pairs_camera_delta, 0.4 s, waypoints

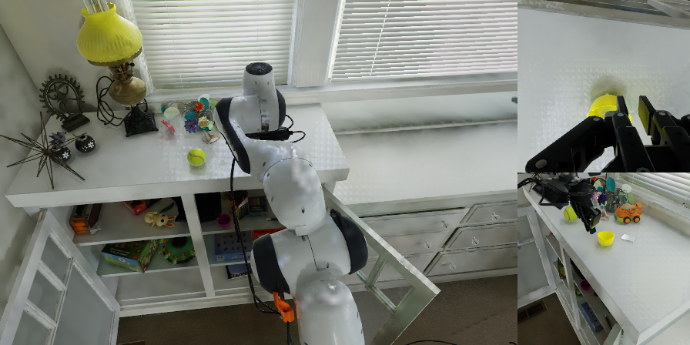R -13 -85 1108, -4 53 85, -97 17 -15, 18. Camera 793, 1 -71 -71

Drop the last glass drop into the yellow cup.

position x=+7 y=-38 z=+24 rotation rx=+5.2 ry=-0.7 rz=+2.5 grip=-18
